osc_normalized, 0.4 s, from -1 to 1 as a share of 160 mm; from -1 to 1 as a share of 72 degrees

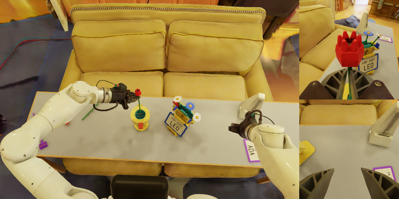R 386 -434 469, 50 -1 -87, -2 -100 0, 44. L 522 53 482, 24 -82 -52, -93 -34 13, 5. Camera 12 -34 1450, 46 2 -89, 4 -100 -1

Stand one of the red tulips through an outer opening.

[0.000, 0.000, 0.000, 0.000, 0.000, 0.000, -0.04, -0.031, -0.003, -0.192, 0.005, -0.010, 0.001, 1.00]
